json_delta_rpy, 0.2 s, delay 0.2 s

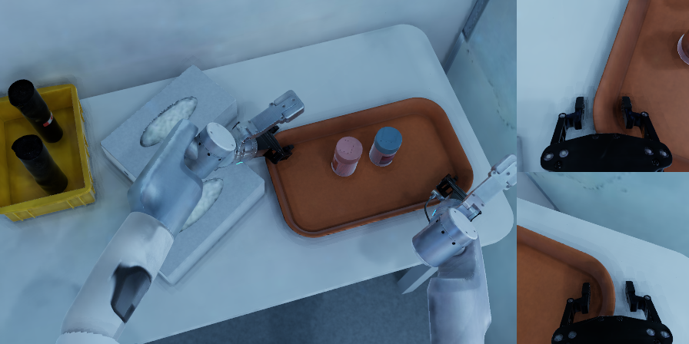R 403 -441 25, 47 -55 -69, -85 -49 -18, 43. L 594 -126 23, 33 -60 -73, -92 -38 -10, 43. Camera 97 38 1049, 39 -9 -92, -24 -97 0

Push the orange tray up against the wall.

{"right": {"position": {"x": 0.3, "y": -0.2, "z": 25.1}, "rotation": {"roll": 0.2, "pitch": -0.2, "yaw": -0.1}, "grip": 0.63}, "left": {"position": {"x": 0.9, "y": -0.1, "z": 25.4}, "grip": 0.63}}
